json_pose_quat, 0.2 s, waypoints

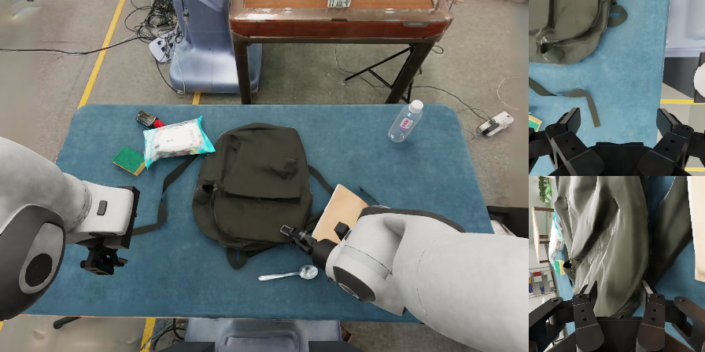R 380 -95 62, 50 65 -57, -34 -45 -82, 48. L 329 245 304, -1 -1 -100, -100 1 1, 85. Camera 215 -40 855, 40 2 -91, 0 -100 -2
{"right": {"position": [0.380, -0.095, 0.062], "rotation": [0.441, -0.838, 0.284, -0.151], "gripper": 0.048}, "left": {"position": [0.329, 0.245, 0.304], "rotation": [0.009, 0.704, -0.710, 0.001], "gripper": 0.085}}

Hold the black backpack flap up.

{"right": {"position": [0.384, -0.086, 0.076], "rotation": [0.503, -0.799, 0.306, -0.122]}}
